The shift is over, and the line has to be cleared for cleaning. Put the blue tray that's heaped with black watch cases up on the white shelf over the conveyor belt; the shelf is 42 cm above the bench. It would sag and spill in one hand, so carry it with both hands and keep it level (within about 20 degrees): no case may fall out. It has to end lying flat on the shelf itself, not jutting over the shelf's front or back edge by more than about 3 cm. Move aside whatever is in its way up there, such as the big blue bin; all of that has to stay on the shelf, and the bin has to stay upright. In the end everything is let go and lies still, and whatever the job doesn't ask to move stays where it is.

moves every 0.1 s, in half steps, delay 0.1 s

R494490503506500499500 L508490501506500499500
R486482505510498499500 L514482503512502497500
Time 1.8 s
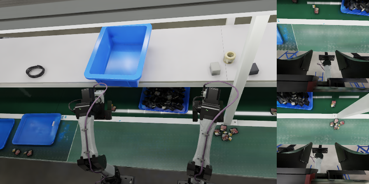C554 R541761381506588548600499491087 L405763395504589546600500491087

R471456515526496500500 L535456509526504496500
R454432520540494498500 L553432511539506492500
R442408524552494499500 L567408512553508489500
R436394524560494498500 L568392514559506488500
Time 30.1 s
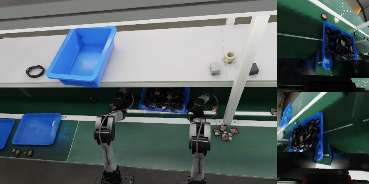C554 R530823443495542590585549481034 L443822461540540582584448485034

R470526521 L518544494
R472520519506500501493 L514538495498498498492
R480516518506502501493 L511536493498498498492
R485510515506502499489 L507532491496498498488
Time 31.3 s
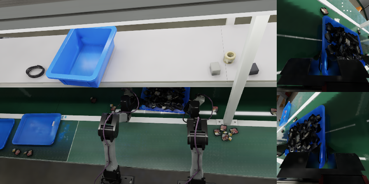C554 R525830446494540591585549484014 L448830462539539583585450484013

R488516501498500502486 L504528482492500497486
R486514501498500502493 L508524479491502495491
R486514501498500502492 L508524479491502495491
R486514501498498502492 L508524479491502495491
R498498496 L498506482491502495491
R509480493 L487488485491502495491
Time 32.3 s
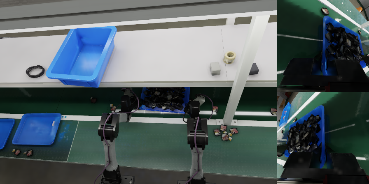C554 R525831446495540591585549483008 L447831463538539584585450484009

R503482494 L492490483492502497491
R503482494 L492490483492502497491
R504482496 L492490483492502497491
R504482500 L493490485492502497491
R502482504 L493492491494502497491
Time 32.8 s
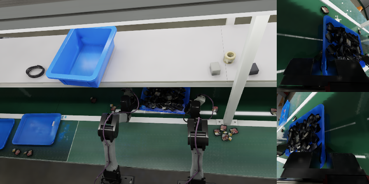C554 R525831444493543590585550483008 L447831461539540583585450485009

R503482506508502497492 L492492497
R503482508508502497492 L492490499
R503482508508502497492 L492490499
R503482508508502497493 L492490499
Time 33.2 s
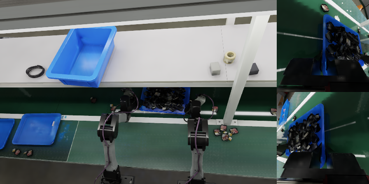C554 R525831444493544590585550483008 L447831460540542582585449485009

R503482508508502497493 L492490499
R503482508508502497492 L492490499
R503482508508502497493 L492490499
R503482508508502497492 L494492501
R503482508508502497493 L494490503
R503482508508502497492 L494490505
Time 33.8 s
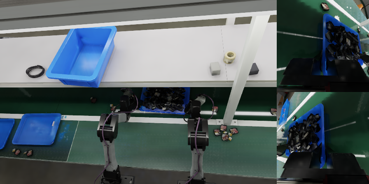C554 R525831444492544590585550483008 L447831460541543581584448485009

R503482508508502497493 L495490507
R503482508508502497492 L495490507
R503482508508502497493 L495490507
R503482508508502497493 L495490507
R503484508508502497492 L495490507
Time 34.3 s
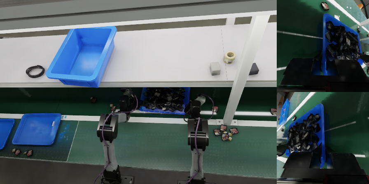C554 R525831444492544590585550483008 L447831459541543580584448485009

R503484510508502497492 L495492507
R503484510508502497493 L495492509
R503484510508502497493 L497492508
R503478512508502499493 L497484508506496499491
R503472512510502499492 L497478510508496499491
R501456514514502499492 L499458514512496499491
R502438518518500498492 L502436518516496498491
R502416518522500498493 L504408520522496498491
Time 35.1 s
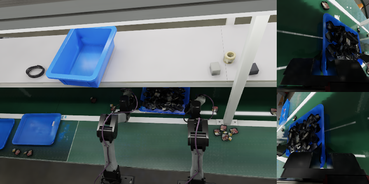C554 R525830443492543590585550483008 L447830459541544580584447486009

R502398516526498498492 L508382521530496497491
R501392494524498498493 L508368503532496497491
R504390474522496498493 L510366481530494497491
R504404453516496498493 L510380461526494498491
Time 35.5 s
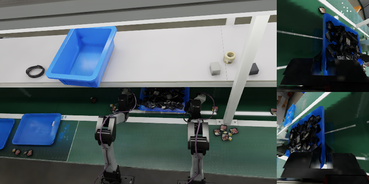C554 R525820442493538592585550486008 L447821456541542581583446486009

R507418447512496499493 L514394454524494500491
R511430445510498501493 L514404454522494500491
R511436443508498501493 L514410454520494500491
R511436443506498501493 L514410452520494500491
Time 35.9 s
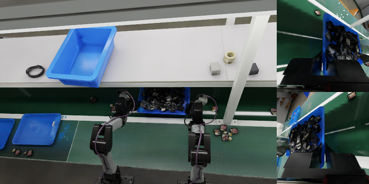C554 R525808431492535593586550489008 L447810445540540583583446486009

R509434443508498501493 L512406453522492498491
R509434443508496501493 L512406453522492498491
R508436441506498501493 L512408453522492498491
R506440441506498501493 L509410451520492498491
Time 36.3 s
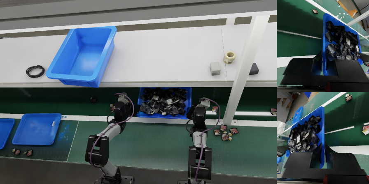C554 R526800420491534594586549490008 L448802432540538583583445486009

R506444439 L509412451518492498491
R506448439502496502493 L507414449518492498491
R506450439 L507418449516492498491
R504454437 L507420447516490498491
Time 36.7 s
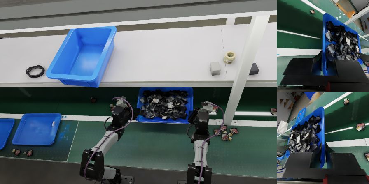C554 R527790408491531595587549492008 L448792420539536585582445485009

R504458437 L505422447514490499491
R504460435498496502493 L505424447514490499491
R502462436 L503426447514490499491
R502458434496496500493 L503424445512490497491
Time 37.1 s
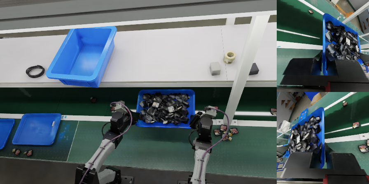C554 R528782397491530595587549493008 L449784408539535585582445485009

R502454434496494500493 L503418443514488497491
R502436434496494498493 L502402442514488495491
R501416432500492498493 L502380442517488492491
R500394436502492498493 L501354448519486492491
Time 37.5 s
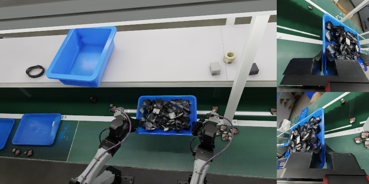C554 R529777384491533594587549491008 L450780395538538584583445488009

R496384438506492497493 L497340452521486490491
R493380446504492498493 L494336460521486490491
R489386453502490498493 L491338465519484490491
R488388463502490498493 L487336473517484490491
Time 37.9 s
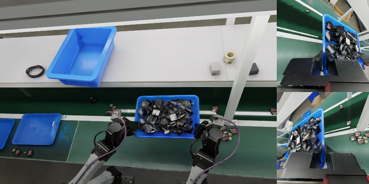C554 R530759374494529595587548491008 L451763384538534586582444486009

R487388471500488498493 L486334483517484488491
R489390487500486498492 L488338499517484488491
R492392497500486498492 L491338507517484486491
R494392505500486498492 L491334513517482488491
